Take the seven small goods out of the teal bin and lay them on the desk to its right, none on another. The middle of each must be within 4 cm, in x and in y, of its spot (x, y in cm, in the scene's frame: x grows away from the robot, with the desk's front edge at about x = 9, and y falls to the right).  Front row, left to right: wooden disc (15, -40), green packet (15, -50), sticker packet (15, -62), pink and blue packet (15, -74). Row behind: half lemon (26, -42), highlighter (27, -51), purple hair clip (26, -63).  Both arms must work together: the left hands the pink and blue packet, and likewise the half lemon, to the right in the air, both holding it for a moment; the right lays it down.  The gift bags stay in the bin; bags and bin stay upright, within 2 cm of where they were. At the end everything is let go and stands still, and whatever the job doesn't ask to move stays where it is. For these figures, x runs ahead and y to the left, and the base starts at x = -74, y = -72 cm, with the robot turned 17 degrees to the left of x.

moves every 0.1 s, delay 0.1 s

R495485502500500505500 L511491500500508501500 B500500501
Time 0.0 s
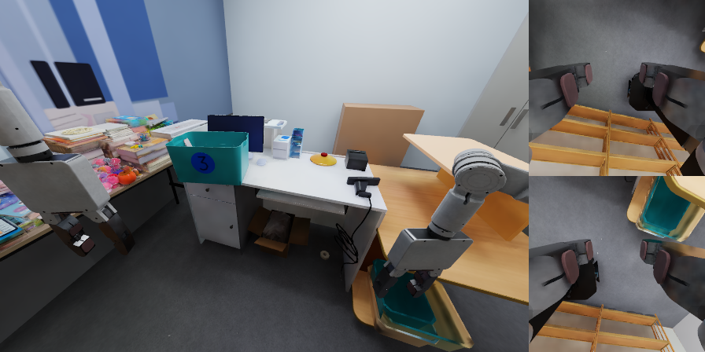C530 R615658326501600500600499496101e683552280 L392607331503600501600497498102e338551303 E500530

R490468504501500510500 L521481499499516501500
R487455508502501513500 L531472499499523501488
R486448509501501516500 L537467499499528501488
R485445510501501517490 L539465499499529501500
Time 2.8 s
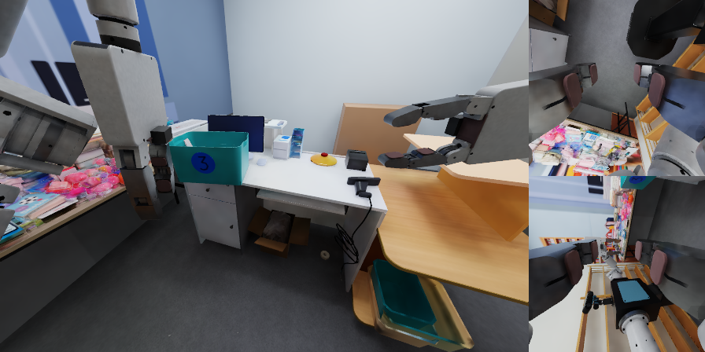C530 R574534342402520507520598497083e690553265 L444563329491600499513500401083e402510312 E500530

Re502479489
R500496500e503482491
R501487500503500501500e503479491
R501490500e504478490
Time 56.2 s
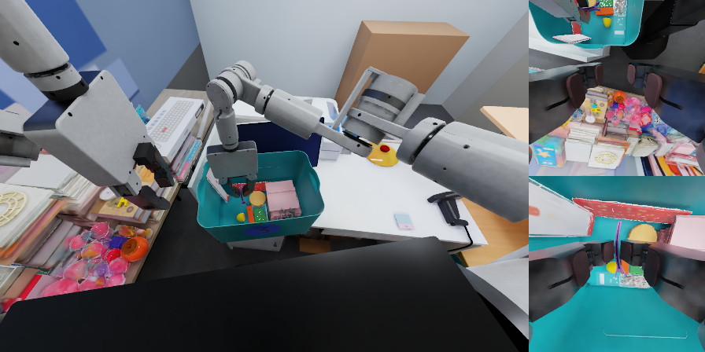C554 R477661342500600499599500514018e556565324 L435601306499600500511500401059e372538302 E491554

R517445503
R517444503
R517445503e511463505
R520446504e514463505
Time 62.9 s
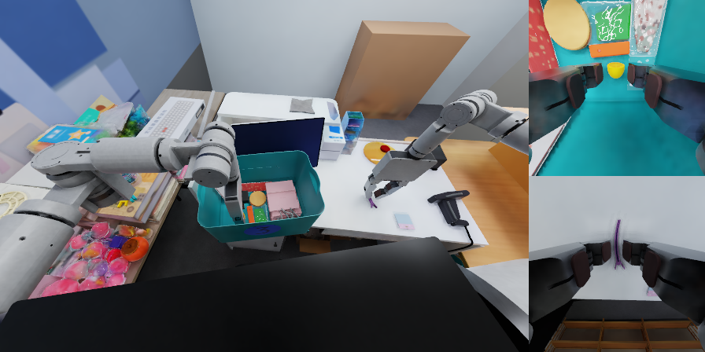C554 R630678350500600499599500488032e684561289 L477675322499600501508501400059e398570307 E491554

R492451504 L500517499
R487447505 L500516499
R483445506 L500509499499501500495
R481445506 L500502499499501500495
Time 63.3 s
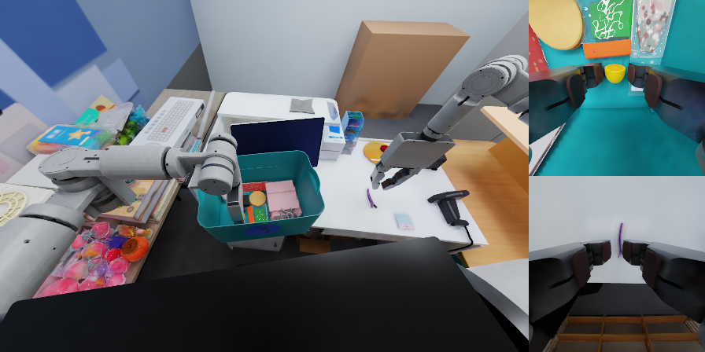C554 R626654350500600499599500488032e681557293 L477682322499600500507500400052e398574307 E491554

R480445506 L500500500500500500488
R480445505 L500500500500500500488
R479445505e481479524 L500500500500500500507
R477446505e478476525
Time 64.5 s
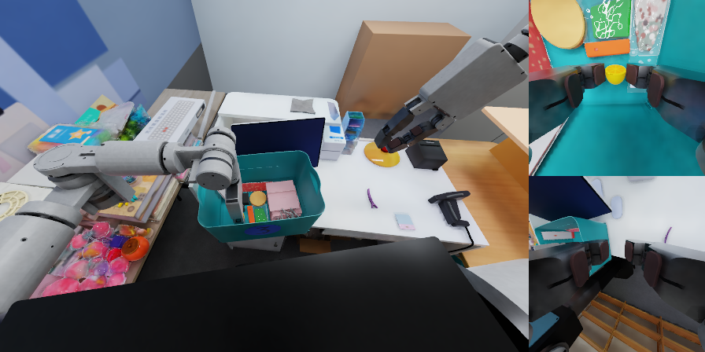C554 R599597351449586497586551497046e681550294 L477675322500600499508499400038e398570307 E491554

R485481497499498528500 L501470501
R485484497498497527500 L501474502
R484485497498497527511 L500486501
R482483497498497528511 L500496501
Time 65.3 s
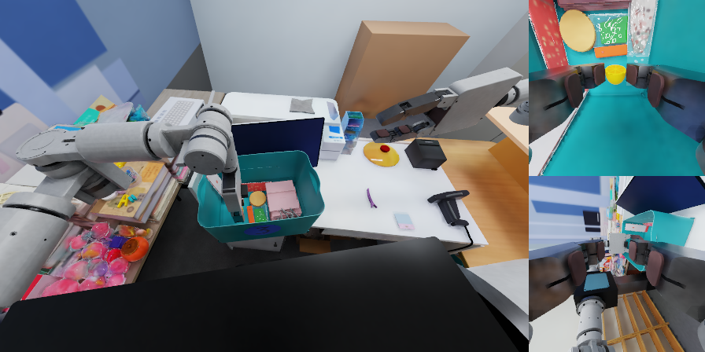C554 R584580349403522489522597502057e687561282 L477665322500600500508500400038e398563308 E491554

R492496499499499510500
R499502498499500503500
hold
hold
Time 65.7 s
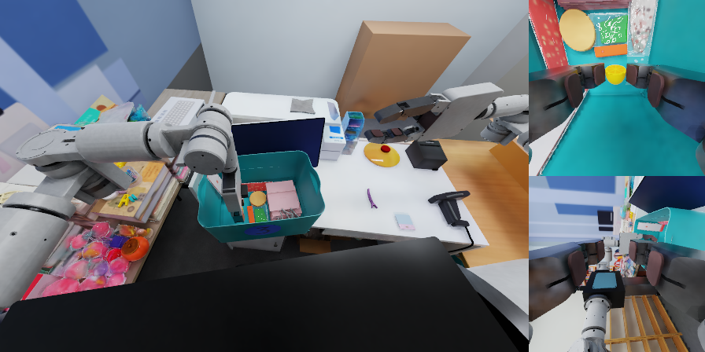C554 R581579350401510487510599501057e686570283 L477665322500600500508500400038e398563308 E491554

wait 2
L500487500
L501475500
L502460501
L501449500
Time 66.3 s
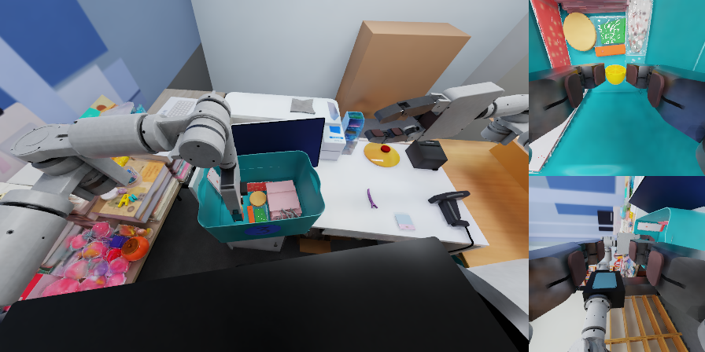C554 R581579350401510487510599501057e686570283 L477658322500600499508499400038e399559308 E491554

Re498508502 L501443502
Re498509502 L502440502
L507441504
L513442506
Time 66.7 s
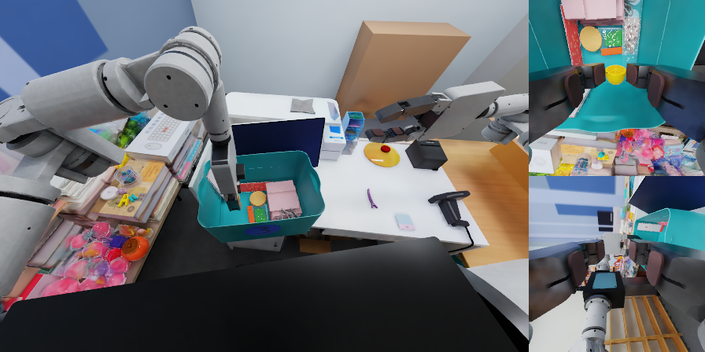C554 R582579350401510488510599500057e686571283 L477633322499600499508499400038e400545308 E491554

R490501499 L520448509502500491500e494467493
R480502497 L525455510503499483500e467483496
R470503494 L527460514503499476500
R463504493501499500500e499508499 L533465514503499471500
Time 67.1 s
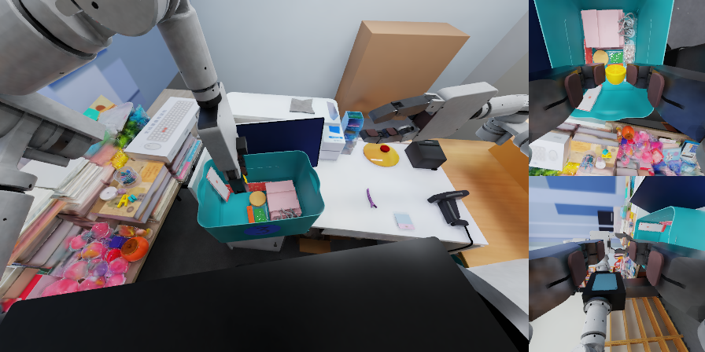C554 R575579349401510488510600501057e686571282 L487612326518598502509501400038e396536306 E491554

R457505491 L536470516503498471500
R452505491 L540472517503499471500
R454505490 L541474517503499471500
R459504491 L541475517503499471500
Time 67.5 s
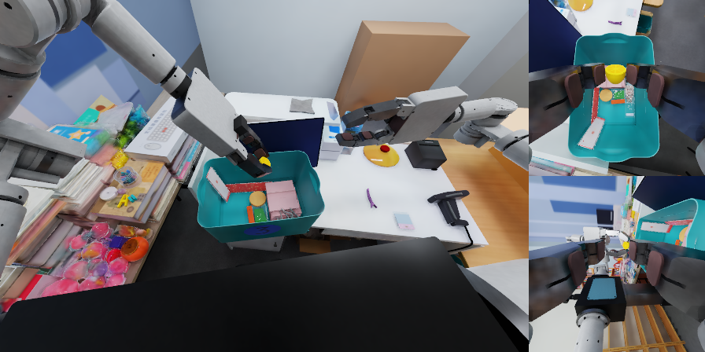C554 R556581347401510487510599502057e686574282 L505598333558581507510501401038e376553305 E491554

R468503493e492522506 L540476516503499471500
R476501495e491524506 L538477516502499472500
R488500498 L531483512501499478500
R498500499 L525488509501499483500
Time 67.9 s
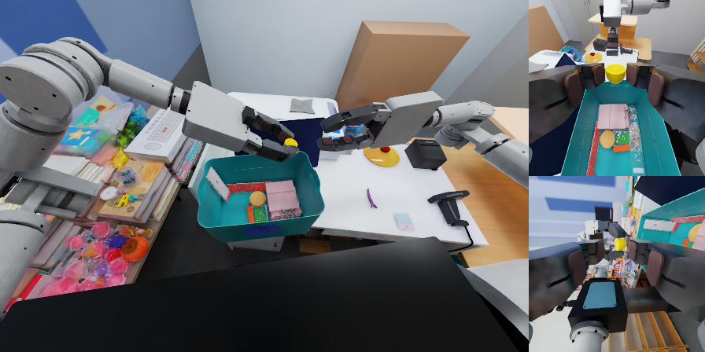C554 R543582343402510486510599502057e683581284 L524586340588546511513500401038e367580299 E491554

L514494504500500491500
Re498507501 L503501500
Re497507501
hold
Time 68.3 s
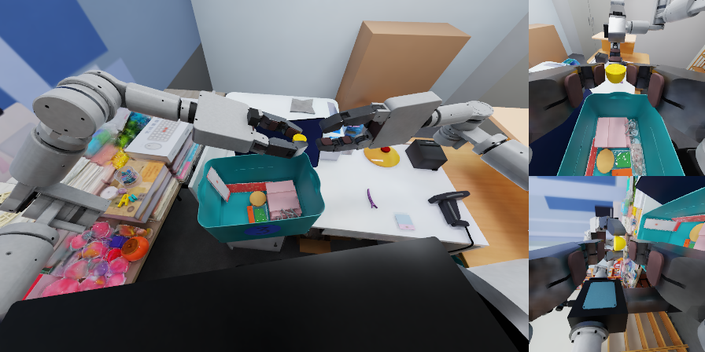C554 R543582344401510487510599502057e683582284 L528585341592539512513500401038e368588296 E491554

hold
hold
hold
R491502499
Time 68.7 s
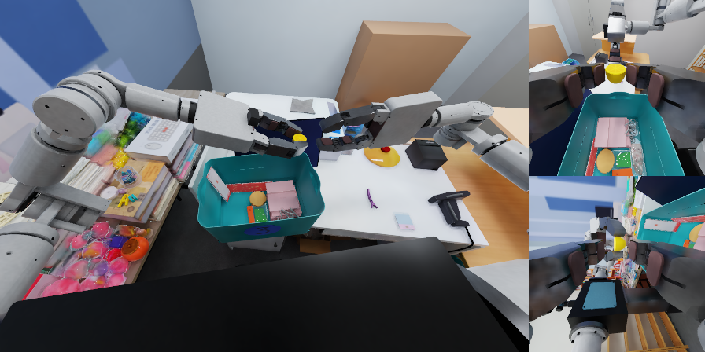C554 R543582344401510487510599502057e682583284 L528585341592539512513500401038e368588296 E491554

R482505498
R477506496e489522506
R475507496e486525507
R479503496
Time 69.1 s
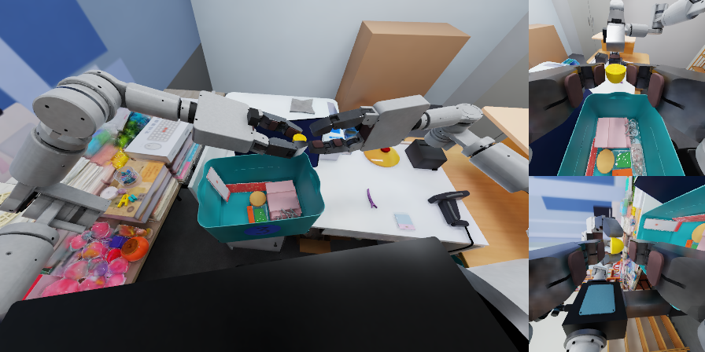C554 R534585343401510487510599502057e679589286 L528585341592539512513500401038e368588296 E491554

R484501497
R486501498
R486500498e490515505
R491500498500499501493e491514503
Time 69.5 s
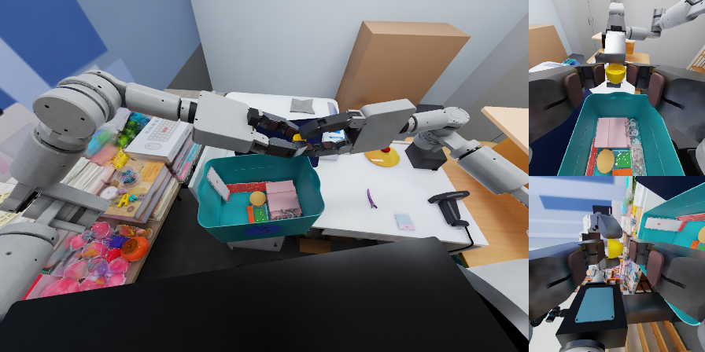C554 R529586342401510487510599501057e677593288 L528585341592539512513500401039e368588296 E491554

R496499499500500501493
R498500500500500500492
R498500500500500500493e495508501
R498500500500500500496
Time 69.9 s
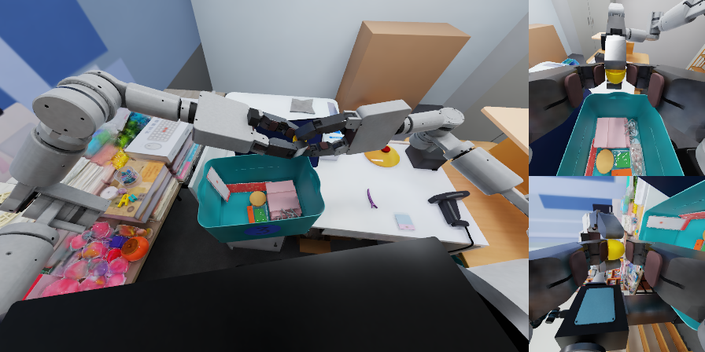C554 R526586341401510486510600501041e675596288 L528585341592538511512500401039e368588296 E491554

R498499500500500500494
R499499500500500500508
R500500500
hold
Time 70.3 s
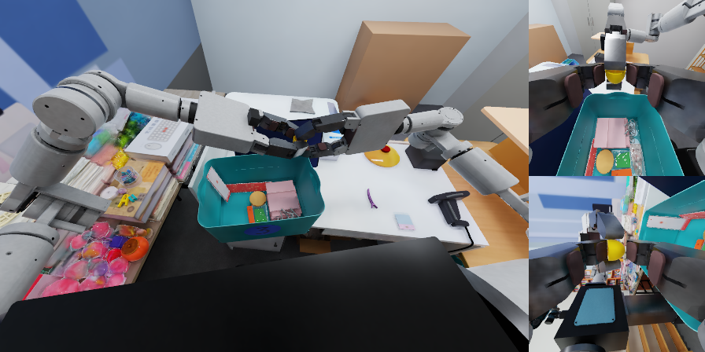C554 R526586341401510486510600501034e674598289 L528585341592538511512500401039e368588296 E491554

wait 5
L500500500500500500515
R500500501501501500500 L500500499500500500515
L500500499500500500513
L500500500500500500513
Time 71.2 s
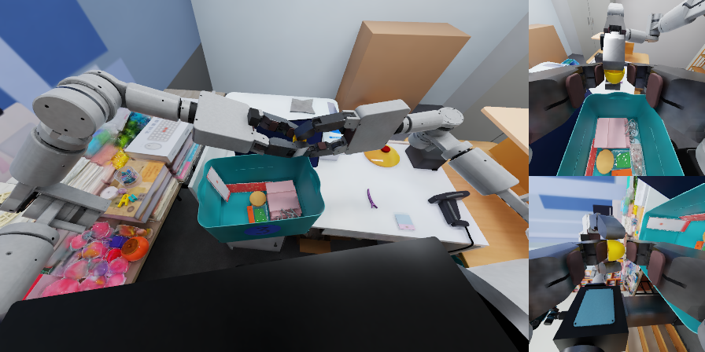C554 R526586342401510487510600501034e674598289 L528584341592538511512500401059e368588296 E491554

hold
hold
hold
hold
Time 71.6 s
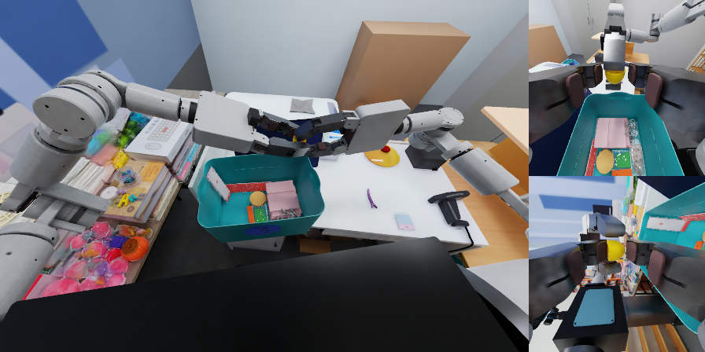C554 R526586342401510487510600501034e674598288 L528584341592538511512500401060e368588296 E491554

hold
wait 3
R510498501 L490497499
R520497502 L482493497
R531500505 L471490496
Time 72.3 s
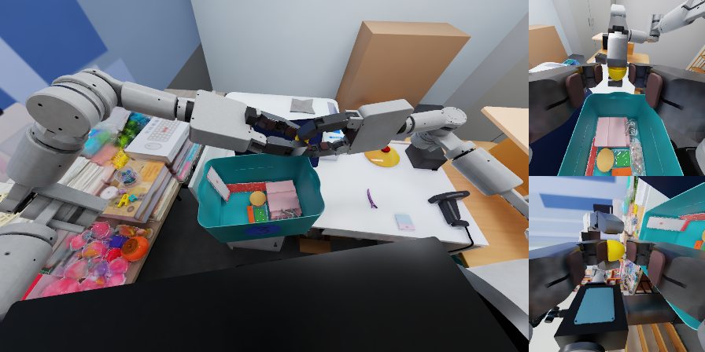C554 R528585341401510487509600502034e675597287 L525583341592538511513499401061e366588296 E491554

R540501508e507497491 L463489494
R545507512e504501493 L457496490500499508500
R548513514 L453503486499500516500
R550518516 L451505484499500519500e490456507
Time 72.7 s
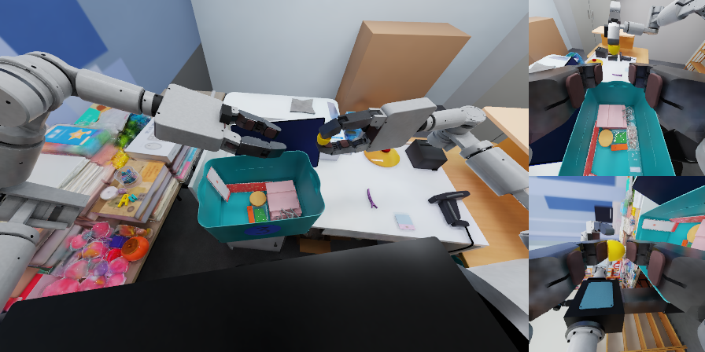C554 R546587345401510486509600502034e678595285 L509582336588546511512500401061e357582293 E491554

R551521518 L450508483498500520500e494456507
R548526517e490511508 L451510481498501520500
R545530516e487514511 L451510482499500520500
R534531514500501494500 L451510481499500520500
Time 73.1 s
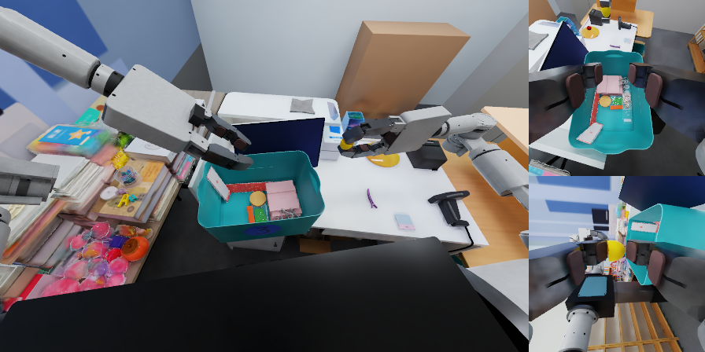C554 R568598351401510487510599502034e677595285 L487587328570571508512500401061e355563296 E491554

R524533511500502487500 L451510481498500520500
R518532506500504479500 L451511481498500520500
R513531504500504473500 L451511481498501521500
R509534501501503471500 L451511481498501521500
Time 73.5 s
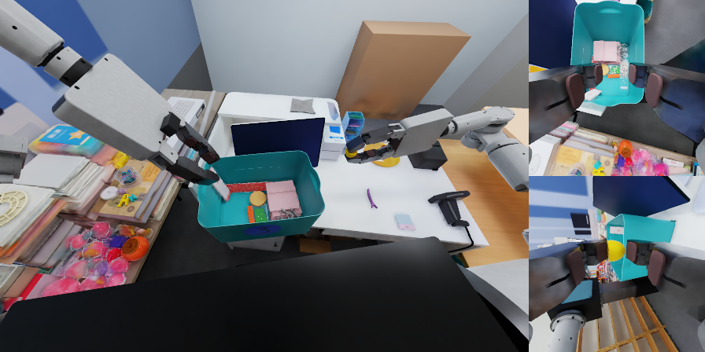C554 R578614355406534491534594500034e680589286 L464593320544590505512500401061e356546296 E491554

R506534502501504472500 L452512481498500520500
R504537500501504472500 L453512481498500520500
R501538499501503471500 L455512481498501519500
R498536500502502472500 L464509485499501515500e512491503
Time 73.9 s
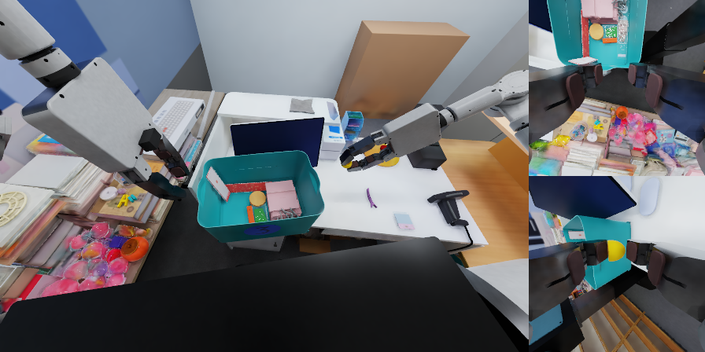C554 R581633355435576496576565495034e681577290 L440599310511599501511500401061e362534297 E491554

R496536502502502473500e472506540 L471507488499500512500e511495504
R495535502502503472500 L485504493499501507500
R494534501502502472500 L497501499
R493531501501502473500
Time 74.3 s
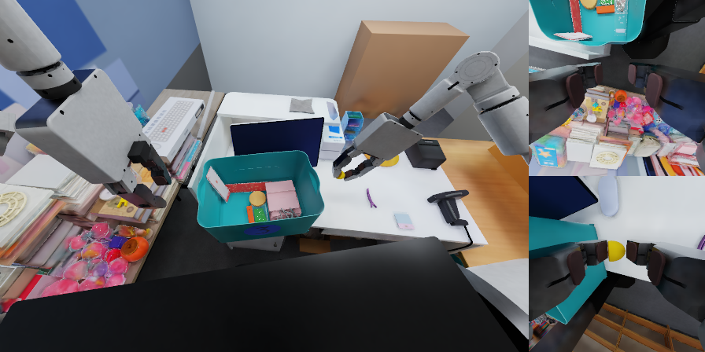C554 R581649355468595499594532491034e669580305 L432601307500600500511500401061e364532298 E491554

R491530500501502473500
R491536500501500484500
R493543499500499495500e489510502
R500543499e503508494
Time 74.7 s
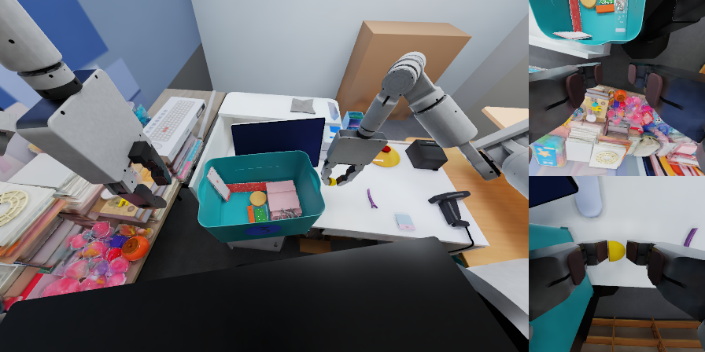C554 R579667356499600500599501489034e649585321 L432601307499600500510500401061e365532298 E491554

R501539499
R501529498
R501521498
R500517499
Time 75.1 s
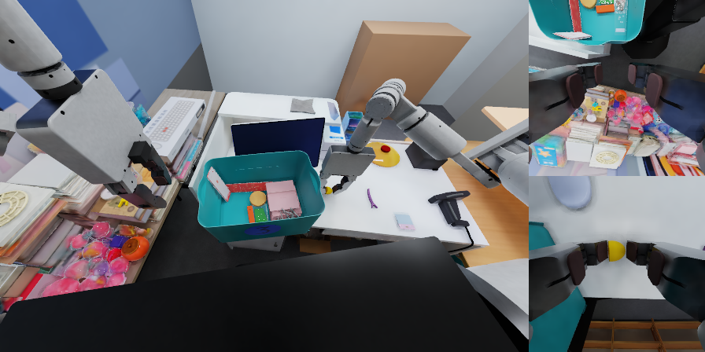C554 R579679355499600500599501488034e650589318 L432601307499600500510500401061e365532298 E491554

R500516499 Le502505503
R500508499500500500513e502497500 Le502506503
R500500499500500500513e502493502
R501498500500500499513
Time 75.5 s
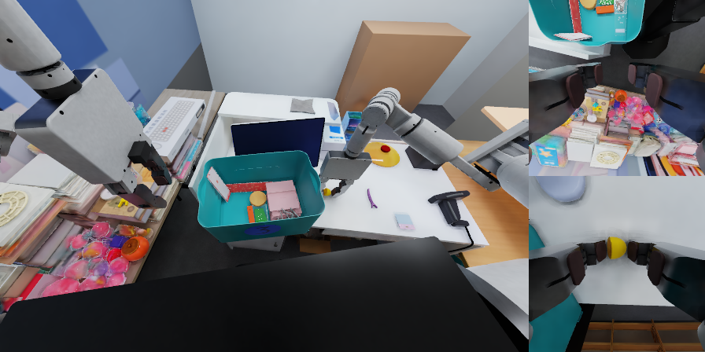C554 R579684355500600500599500489044e651590317 L433600307500600500510500400061e365532298 E491554

R501499500500500500514
hold
hold
hold
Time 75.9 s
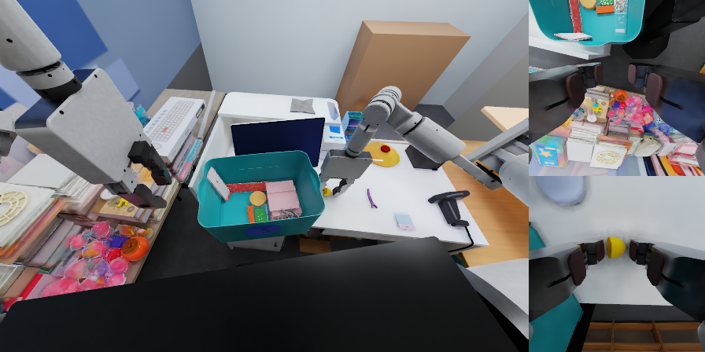C554 R580684355500600500599500488057e651589317 L433600307500600500510500400061e365533298 E491554

hold
hold
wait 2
R499489500
R500478501
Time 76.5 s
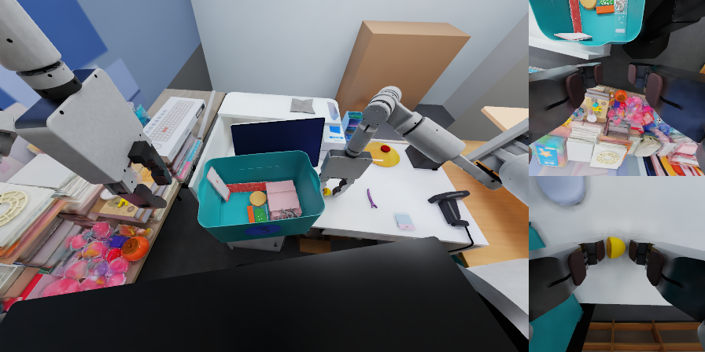C554 R580683355500600499599500488057e651589318 L433600307500600500510500400061e365533298 E491554

R499465502
R499456501
R499448502
R499443502e495466513
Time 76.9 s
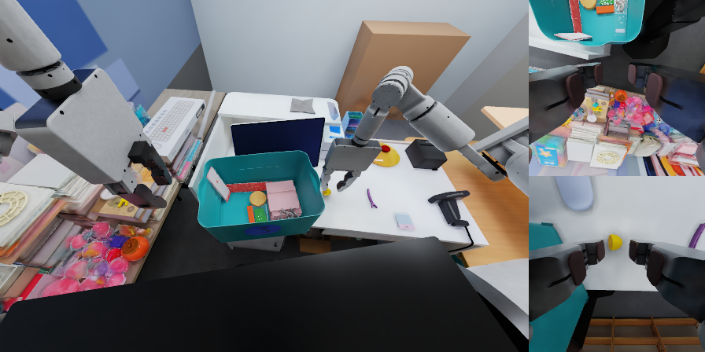C554 R580664354500600499599500488057e649580322 L433600307500600500510500400061e365533298 E491554

R498440503e494462513
R500440503
R498440503
R497439502
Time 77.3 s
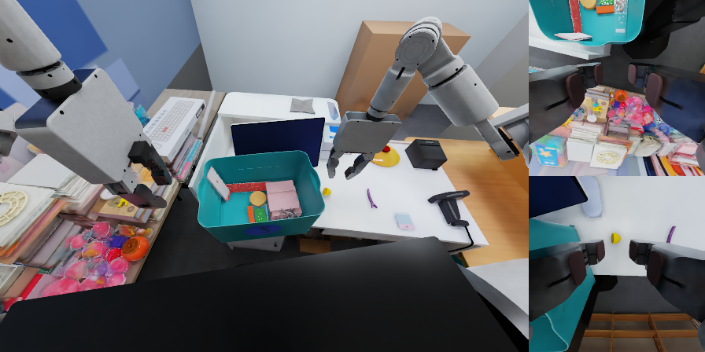C554 R580642355500600499599500489057e646568326 L433600307500600500510500400061e365533298 E491554

R489442499
R481444496
R479459494500489501505e477470509
R478474494499479501505e482478506
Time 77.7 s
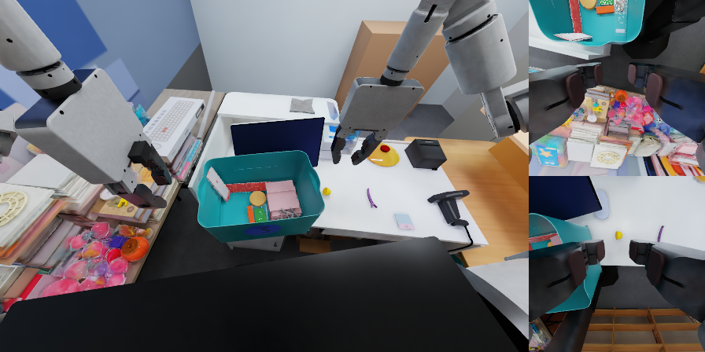C554 R575618353500600500600500492059e638556332 L432600307500600500510500400061e365533298 E491554

R479483493499475501500
R479487493499472502500
R477491492498472502509
R475493491498472501509
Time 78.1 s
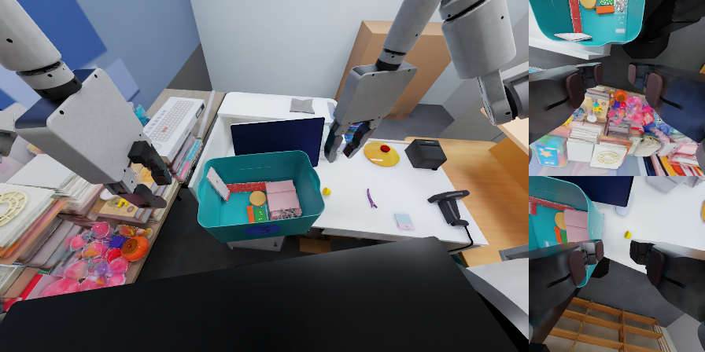C554 R566611350498600497595503532064e630550334 L433600307500600500510500400061e365533298 E491554

R472495490498471501500
R470497489498471502500
R469498488498471502500
R470499488498471502500
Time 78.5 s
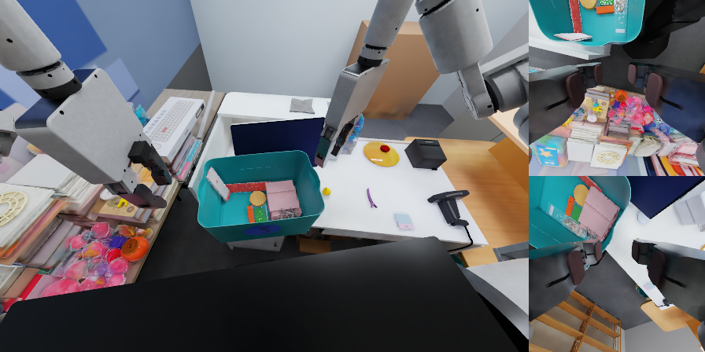C554 R554609346498600493571507570068e619547337 L433600307500600500510500400061e365533298 E491554

R469499488498471502509e474491502
R469499488499472501509e472489501
R470499489499472501500
R469499488498471502500
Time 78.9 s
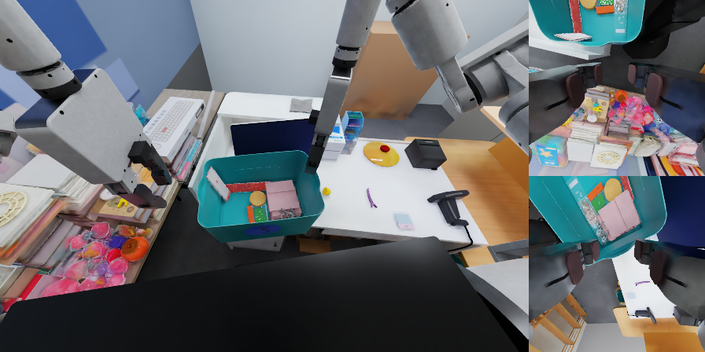C554 R541608341499599489533511594077e607544337 L433600307500600500510500400061e365533298 E491554

R469500488498471502500
R470502489498471501500
R471503489498472501508
R472504489498472502508
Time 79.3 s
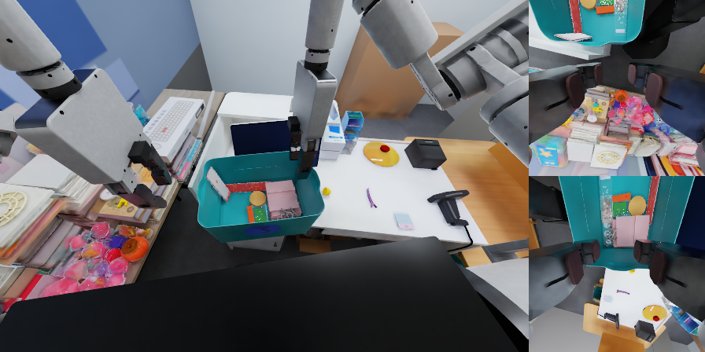C554 R527609336502599486487514598079e593542337 L433600307500600500510500400061e365533298 E491554

R474507491499471502500
R474508491499471501500
R475510491498472501500e472493491
R476512491498473501500e475494491
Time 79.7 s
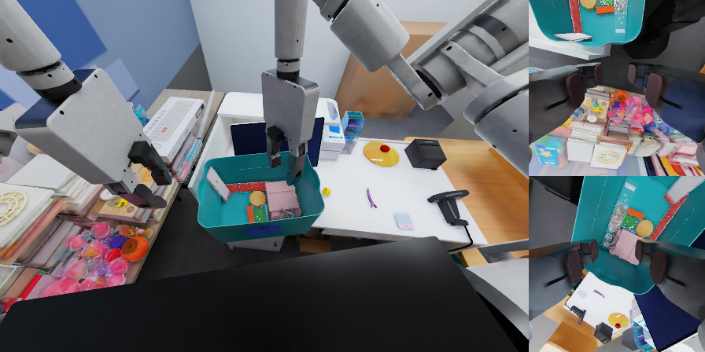C554 R515613332505599485441515579083e579541333 L432600307500600500510500400061e365533298 E491554

R470523491499486500500
R462532490
R465540490
R469544492
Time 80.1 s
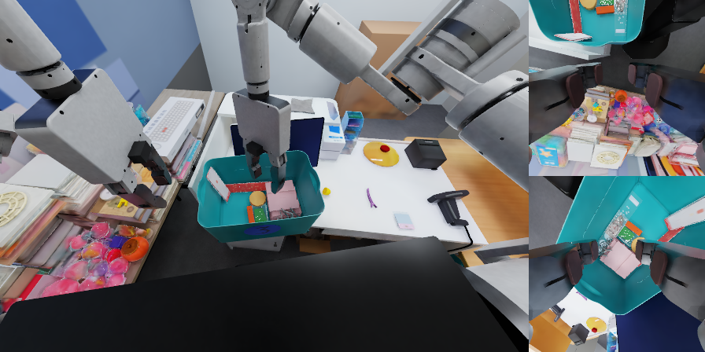C554 R502623329507599485431515571083e569543330 L433600307500600500510500400061e365533298 E491554

R473547494
R476549494
R478549495
R478548495
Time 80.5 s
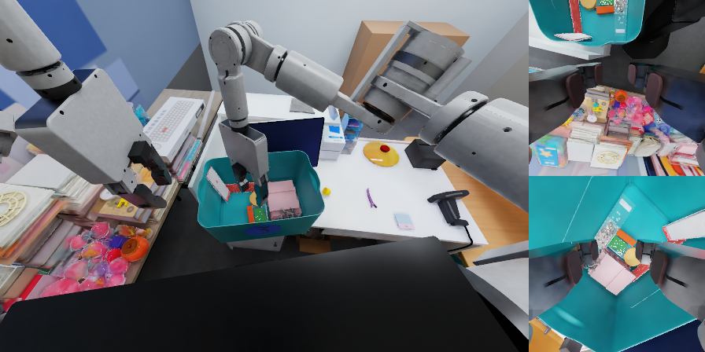C554 R490643327507599485432515571083e560552327 L433600307500600500510500400061e365533298 E491554

R482539496
R487530496e488509492
R494515497
R499503499
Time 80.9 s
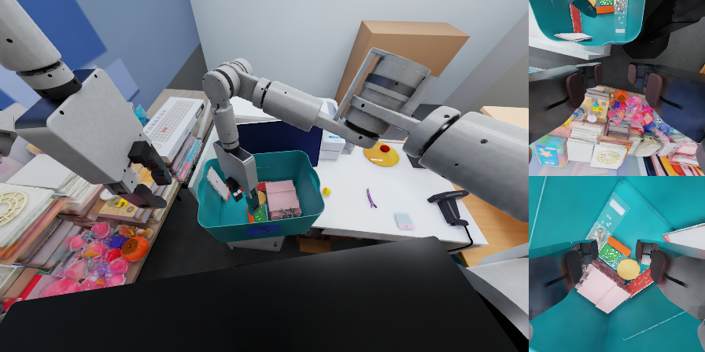C554 R483658326507599485432516571083e554558323 L433600307500600500510500400061e365533298 E491554

hold
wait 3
R502510498500499500485
R505519495500499500485
R507523493500500500480
